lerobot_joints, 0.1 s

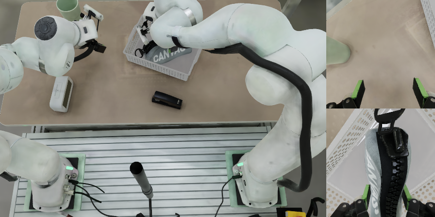R joints 27 14 9 -114 -5 128 -71, 487 -60 61, 1 -1 -100, 93 38 0, 57. L joints -20 -15 1 -156 0 170 15, 478 240 98, 45 -16 -88, -51 -86 -10, 82. Camera -182 -28 1085, 35 -1 -94, -2 -100 0
{"right_j1.pos": 27.1, "right_j2.pos": 13.9, "right_j3.pos": 9.1, "right_j4.pos": -114.3, "right_j5.pos": -5.3, "right_j6.pos": 128.3, "right_j7.pos": -70.6, "right_grip.pos": 69, "left_j1.pos": -19.7, "left_j2.pos": -15.3, "left_j3.pos": 0.8, "left_j4.pos": -156.3, "left_j5.pos": -0.3, "left_j6.pos": 170.1, "left_j7.pos": 15.4, "left_grip.pos": 100}

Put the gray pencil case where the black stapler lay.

{"right_j1.pos": 27.0, "right_j2.pos": 11.5, "right_j3.pos": 9.2, "right_j4.pos": -112.5, "right_j5.pos": -4.6, "right_j6.pos": 124.3, "right_j7.pos": -71.2, "right_grip.pos": 20, "left_j1.pos": -19.7, "left_j2.pos": -15.3, "left_j3.pos": 0.8, "left_j4.pos": -156.3, "left_j5.pos": -0.3, "left_j6.pos": 170.1, "left_j7.pos": 15.4, "left_grip.pos": 100}
